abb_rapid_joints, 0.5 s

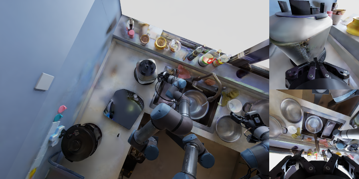R joints 44 -126 112 -96 -69 -41, 381 -278 514, 48 2 -88, 0 100 2, 88. L joints 61 -49 106 -148 -46 93, 678 204 81, 35 60 -72, 86 -50 0, 0. Camera 349 385 1358, 12 2 -99, 13 -99 -1
T_ROB_R: MoveAbsJ [44.5,-125.8,111.5,-95.5,-69.2,-41.0], vmax, fine, tool0;
T_ROB_R: g_MoveTo 87.5;
T_ROB_L: MoveAbsJ [61.5,-49.4,105.7,-147.8,-45.7,92.9], vmax, fine, tool0;
T_ROB_L: g_MoveTo 0.0;

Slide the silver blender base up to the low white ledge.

T_ROB_L: MoveAbsJ [62.0,-54.2,109.3,-147.8,-45.7,94.4], vmax, fine, tool0;
T_ROB_L: g_MoveTo 0.2;
